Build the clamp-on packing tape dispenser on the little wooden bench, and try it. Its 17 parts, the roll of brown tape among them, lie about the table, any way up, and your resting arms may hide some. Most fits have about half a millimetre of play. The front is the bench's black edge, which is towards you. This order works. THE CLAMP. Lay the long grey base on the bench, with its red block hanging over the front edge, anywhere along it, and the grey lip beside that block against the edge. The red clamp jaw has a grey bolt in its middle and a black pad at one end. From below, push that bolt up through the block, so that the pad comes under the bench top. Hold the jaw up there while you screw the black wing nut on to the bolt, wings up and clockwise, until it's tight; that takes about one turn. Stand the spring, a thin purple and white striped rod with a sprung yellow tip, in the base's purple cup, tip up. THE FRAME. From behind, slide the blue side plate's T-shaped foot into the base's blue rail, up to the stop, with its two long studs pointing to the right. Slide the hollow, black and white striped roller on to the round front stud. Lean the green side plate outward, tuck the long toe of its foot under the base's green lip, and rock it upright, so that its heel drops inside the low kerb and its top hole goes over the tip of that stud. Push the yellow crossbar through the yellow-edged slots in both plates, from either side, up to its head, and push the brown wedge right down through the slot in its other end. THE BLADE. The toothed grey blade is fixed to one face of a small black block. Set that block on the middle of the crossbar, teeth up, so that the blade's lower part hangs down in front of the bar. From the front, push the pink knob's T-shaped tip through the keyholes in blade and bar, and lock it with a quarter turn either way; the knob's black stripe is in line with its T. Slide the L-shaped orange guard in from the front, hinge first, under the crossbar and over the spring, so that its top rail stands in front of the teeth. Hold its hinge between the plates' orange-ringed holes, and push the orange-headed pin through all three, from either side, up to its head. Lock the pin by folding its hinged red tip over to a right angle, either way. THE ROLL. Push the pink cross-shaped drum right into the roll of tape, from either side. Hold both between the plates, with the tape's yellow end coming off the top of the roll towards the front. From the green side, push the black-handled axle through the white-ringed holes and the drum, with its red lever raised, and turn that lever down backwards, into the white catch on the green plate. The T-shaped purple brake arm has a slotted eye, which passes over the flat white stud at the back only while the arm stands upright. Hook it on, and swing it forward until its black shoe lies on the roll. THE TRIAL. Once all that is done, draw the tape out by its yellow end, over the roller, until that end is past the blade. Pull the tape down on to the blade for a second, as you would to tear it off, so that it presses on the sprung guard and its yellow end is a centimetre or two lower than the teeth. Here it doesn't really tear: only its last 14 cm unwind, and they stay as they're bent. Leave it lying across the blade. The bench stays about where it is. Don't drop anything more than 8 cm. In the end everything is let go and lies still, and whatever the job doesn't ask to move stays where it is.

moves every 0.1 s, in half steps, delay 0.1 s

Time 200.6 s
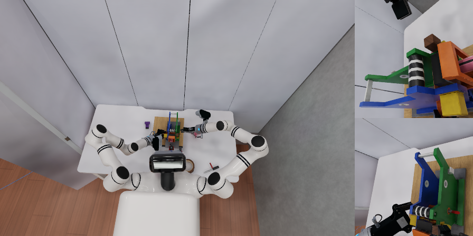C561 R513794391431566529572567518000e601718331 L483817398553562558495571430015e402727356

R517576496546494523500
R502578491540490521500
R492576491534488518500
R473562495527488515500
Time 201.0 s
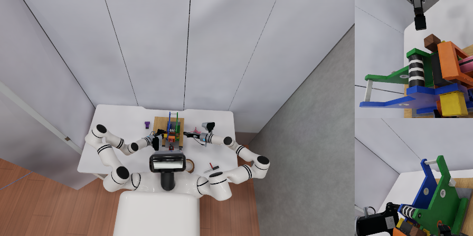C561 R515807392421544542561561551000e607748318 L483817398553562558495571430015e402727356

R460552498518492513500
R458528507511496509500
R461518506
R478506505
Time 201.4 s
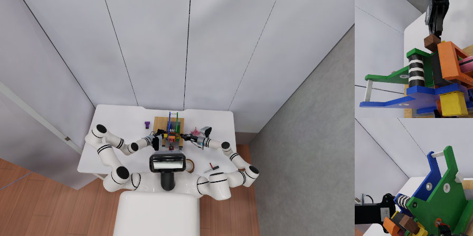C561 R508814393417536543556560558000e601765313 L483817398553562558495571430015e402727356

R490500502
hold
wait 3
R497500500
R499504504
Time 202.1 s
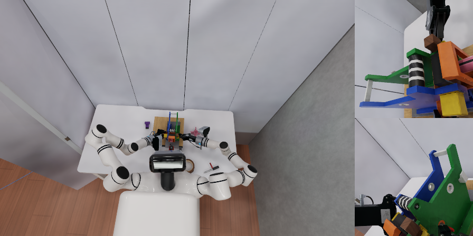C561 R507814394417536543555560558000e600766315 L483817398553562558495571430015e402727356

R499508507
R498506506
R498504506
R501504508
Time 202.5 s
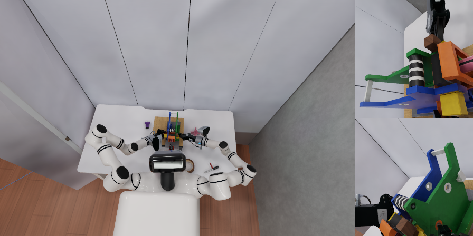C561 R507816395417536542555560558000e599767316 L483817398553562558495571430015e402727356

R501506508
R498506509
R498506509
R497506510
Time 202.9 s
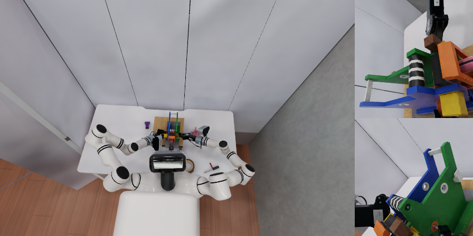C561 R507818397417536542556560558000e598768317 L483817398553562558495571430015e402727356

R498506509
R496506507
R498506509
R498506509
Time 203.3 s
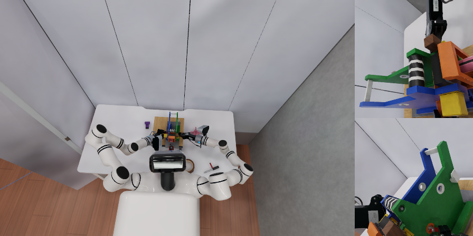C561 R507819398417536542556560558000e596770318 L483817398553562558495571430015e402727356

R495504506
R491502505
R492500504
R494500500
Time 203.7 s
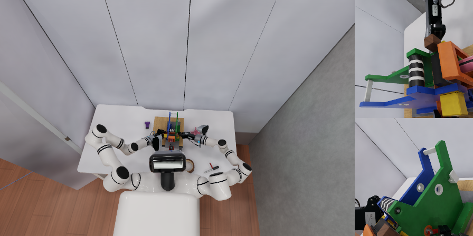C561 R506820400417536543555560558000e595770319 L483817398553562558495571430015e402727356

R494500500
R493498499
R493498499
R491498498
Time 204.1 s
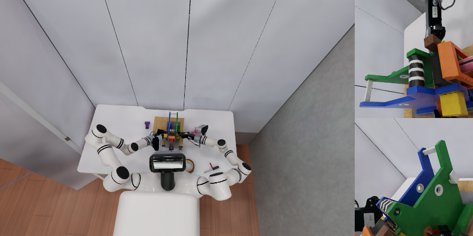C561 R506820400417536543556560557000e595770319 L483817398553562558495571430015e402727356

R491498498
R493496496
R500500500
R500500500500500500500
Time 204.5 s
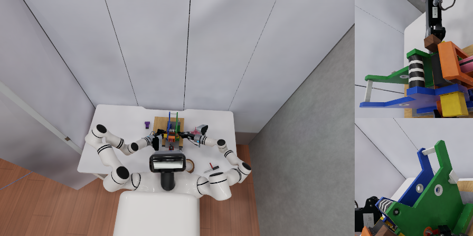C561 R506821400417536543556560557000e594771319 L483817398553562558495571430015e402727356

hold
hold
R497498497
R497498497
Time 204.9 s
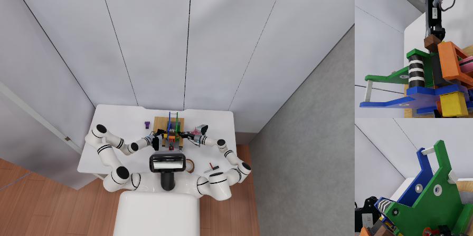C561 R506821401418536543556560557000e595770319 L483817398553562558495571430015e402727356

R519496495500500500526 L500500500500500500514
R540494492500500500526 L500500500500500500513
R566514493502510491519 L499500502500500500508
R583532491503520484500
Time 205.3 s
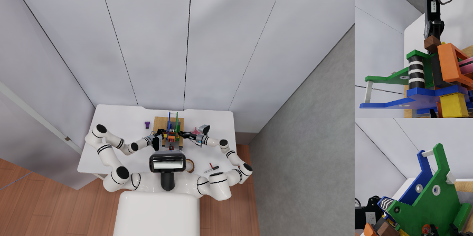C561 R512820399419537545558558557026e597769315 L483817398553562558494571430027e401727356

R581558484508534472500 L485488493
R576578481511546462500 L472478487
R565572476514546462500 L451464477503500503500
R548532496512530476500 L462476486
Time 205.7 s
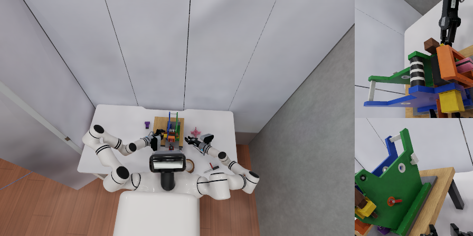C561 R525836393445550566583540539026e602767307 L479812394554561558494571430027e398723352

R546526502512530476500 L455474486503500503500
R553554487513542466500 L438474487514520512500
R548560477514548465500 L417480496526534522500
R539554488513546469500 L415492507529532524500
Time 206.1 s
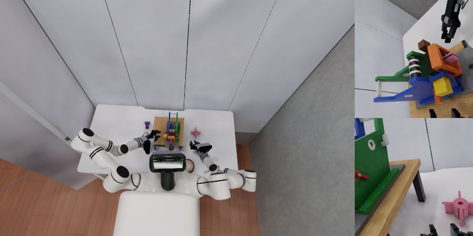C561 R537845391477552582597514518026e597772308 L470806392558559556479578441027e388718343

R531556494509542474500 L428504502526528522500
R515546523506526484500 L446508496520522517500e461512441
R498540540502512494500 L458512491514518514500e472512453
R498524546 L474512494507508511500
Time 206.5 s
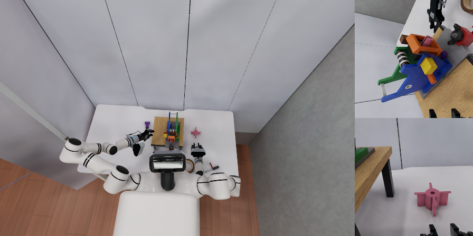C561 R542856396501550587600501498026e582784307 L460806392562557554460582460027e380717331

R495518535 L484510497
R497510519 L496500499
R499502507
hold
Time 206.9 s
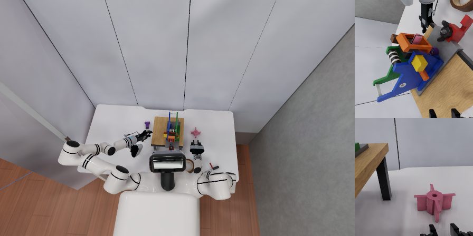C561 R541858399501550587600501498026e579786310 L458807392561558555458582460027e379717329

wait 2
R503506518
R504512532
R501518545
R499520551
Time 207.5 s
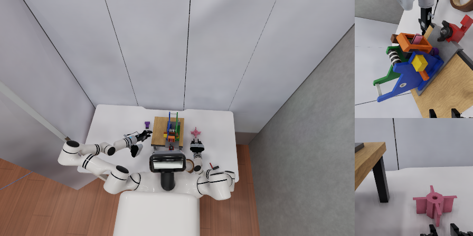C561 R542860405502550587600500498026e577786313 L458806392561558555458582460027e379717329

R498516543
R496514530
R496510520
R496506515
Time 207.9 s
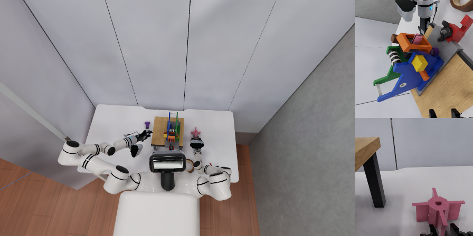C561 R542863411502550587600500498026e573786318 L458806392561558555458582460027e379717329

R498502509
R499500504
hold
hold
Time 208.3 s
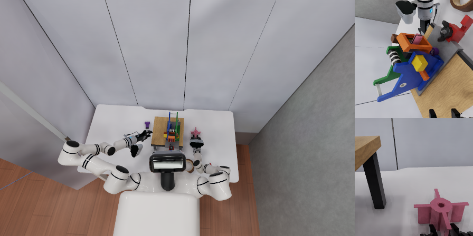C561 R542864412501550587600500498026e572786319 L458806392561558555458582460027e379716330

hold
R500500500500500500474 L510494498508512509519
R500500500500500500474 L517488496515524520519
R500500500500500500487 L532476490524542531512
L543464489530554538500
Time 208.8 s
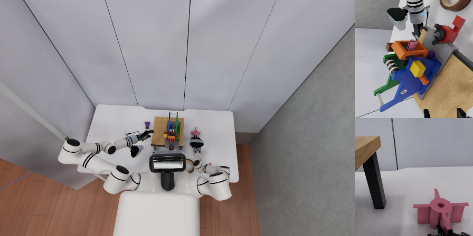C561 R542864412501549587600500498006e572786319 L462804391562560550442578478046e382712331

L555456484541568545500
L567448483547578547500
L569450480548582545500
L569452480549584544500
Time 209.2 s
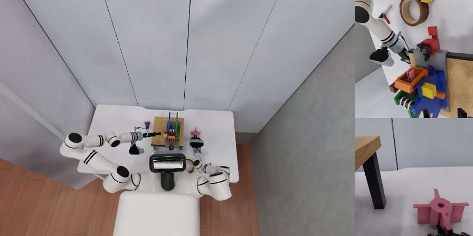C561 R542864412501549587600500498006e573785319 L475794387564567537424551540046e387705336

R500480500 L566464472543582539500
R500458500 L566470472539580535500
R511434496500492497496e562466510 L572472474544584532500
R522420490498486493496e583448513 L577470473545588527500
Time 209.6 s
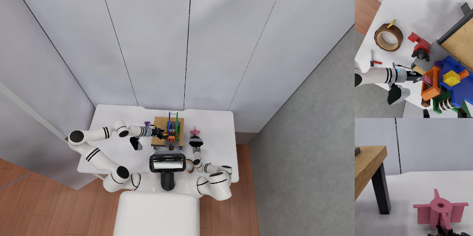C561 R540856411498550586600500502006e580780319 L489786382562575522459508591046e392707343

R536412478497468485496 L580478470543590523500
R542412462494450479496 L580482470543592520500
R553416453493442474496 L581492469541592516500
R550416450495440472496 L585498470539592512500
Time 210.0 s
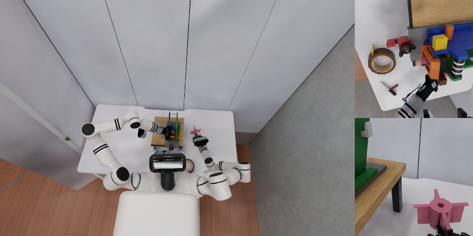C561 R543839403476555580593490535006e600760320 L504782378560580507528471592046e405712354

R538418443495438472496 L581512469535584508500
R529416438495436472496 L575522469530578504500
R514418431495436472496 L560540478519552503500
R505424426493436471496 L553550484507526501500e556526518
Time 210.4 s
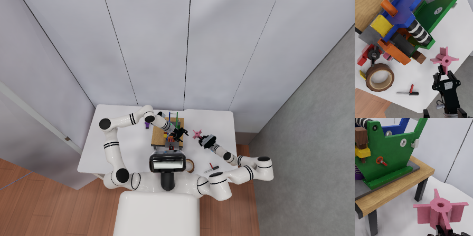C561 R545822391453564560564478574006e611732316 L519786373557582495570455556046e419718362

R494436427492444475496 L537548487503512500500e538518511
R487448432492452478496 L530532492
R478458442491460482496 L515518497
R472460458494466485496 L507506498
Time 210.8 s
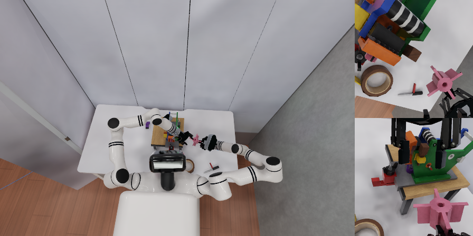C561 R541810376445575537529476593006e612717311 L524793372556582493573455551046e425722364

R475468474499474489496
R480476483499478492496e495488506
R491488492500488494496e499500502
hold
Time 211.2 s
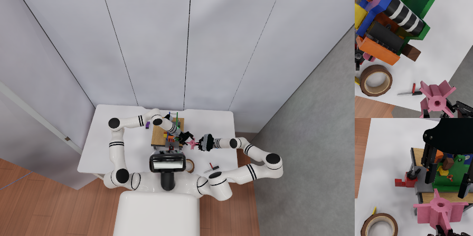C561 R537805372445579527513476596006e610712313 L525793372556582493573454552046e426722365

hold
hold
hold
L508520506
L516538508501496498500
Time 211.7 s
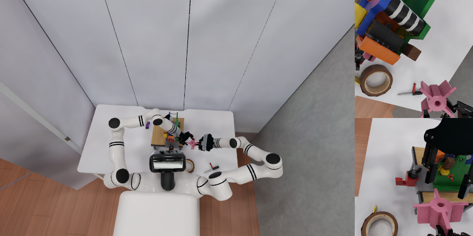C561 R537805372445579527513476596006e610712313 L525794372556582493573454551046e427723365

L520540501
L522534492
L518524494
L514518496
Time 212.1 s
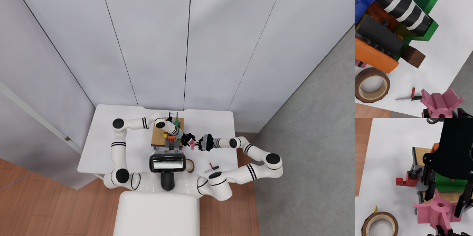C561 R537805372445579527513476596006e610712313 L529802372557582494571454553046e430727365

L507508498
hold
hold
hold
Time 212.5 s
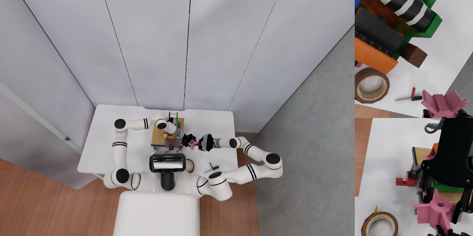C561 R537805372445579527513476596006e610712313 L530803372557582494571454553046e431728365

L500500500500500500460
L500500500500500500460
L500500500498500499467
L502498501498500499468
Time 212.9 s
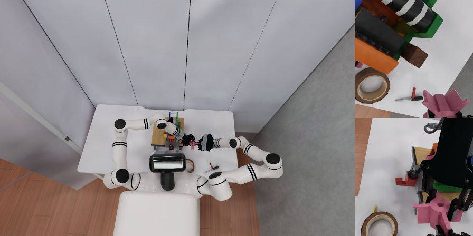C561 R537805372445579527513476596006e610712313 L530803372557582494572454552033e431728365

L502500501500500500468
L502500501
hold
L500500500
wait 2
R500500500500500500515
R500500500500500500515
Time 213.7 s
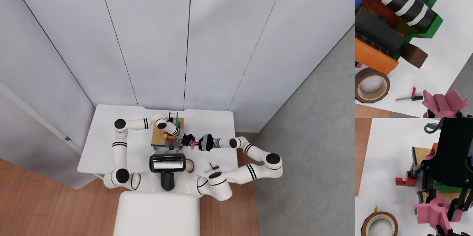C561 R537805372445579527513476596008e610712313 L530803372557582494571454553033e431728365

R500500500500500500512
hold
hold
hold
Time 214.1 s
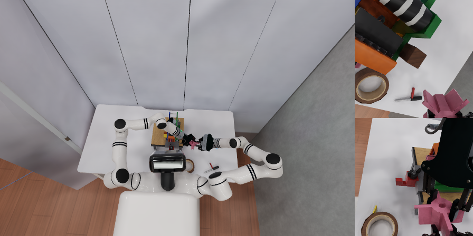C561 R537805372445579527513476596020e610711312 L530803372557582494571454553033e431728365

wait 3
R509488495
R519474490
R538458482
R549446479
R556470511490510515500
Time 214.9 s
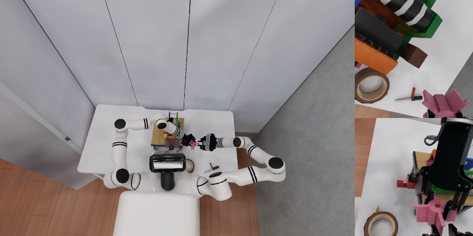C561 R543795370443578527512476596020e611712308 L530803372557582494571454553033e431728365

R560494547484514531500
R538512561482514537500 L499514492495494506490
R516522558483510536500 L500528482493488512490
R506520552490506531500 L500546469492480516490
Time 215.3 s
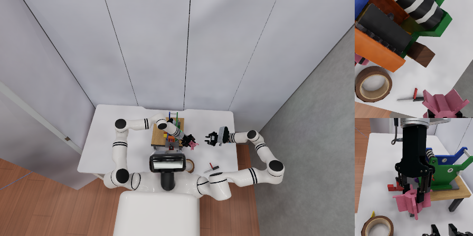C561 R553798382429566525524490596020e613723310 L529808370552585495569461561033e435727365

R502516544491506526500 L498558459490476521490
R500510531492506519500 L493570450488470524490
R496504523494504516500 L491578445487462525490
R497502510498500509500 L489580441485454524490
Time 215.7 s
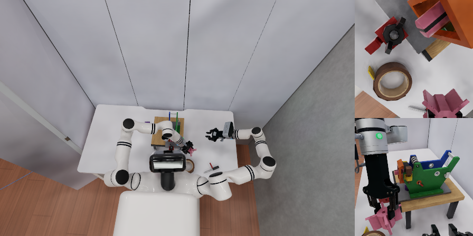C561 R553799388422558524528498596020e612733317 L525823361536593498552481583033e445727364

R497502503 L492578441485448521490
L495572446484450516490
L497566453484450510490e553520484
L500560469488462505490e540522487
